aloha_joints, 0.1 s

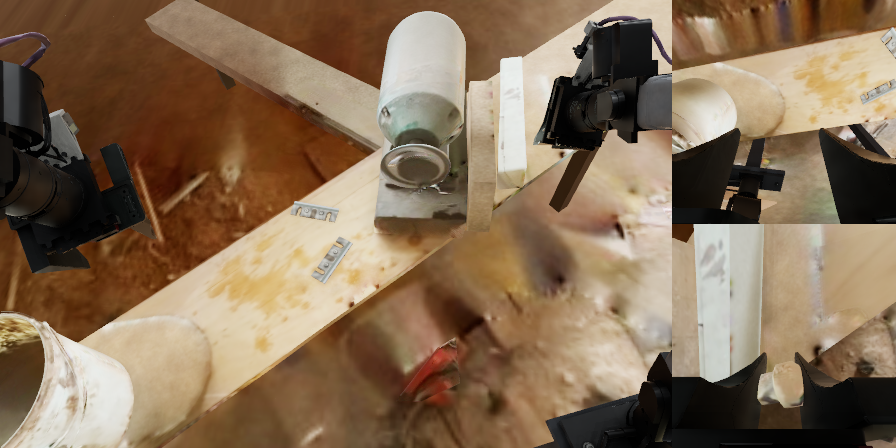R joints -14 108 63 -5 -8 15, 441 -389 45, 65 -3 -76, -35 -90 -27, 30. L joints -9 98 102 -73 -7 -18, 347 265 230, 37 6 -93, 17 -99 1, 85. Camera 14 -8 670, 52 1 -85, -24 -96 -15
[-0.160, 1.705, 1.777, -1.279, -0.119, -0.309, 0.98, -0.248, 1.885, 1.106, -0.096, -0.136, 0.267, 0.34]

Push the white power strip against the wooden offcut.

[-0.160, 1.705, 1.777, -1.279, -0.119, -0.309, 0.98, -0.179, 1.691, 1.189, -0.294, 0.009, 0.272, 0.66]
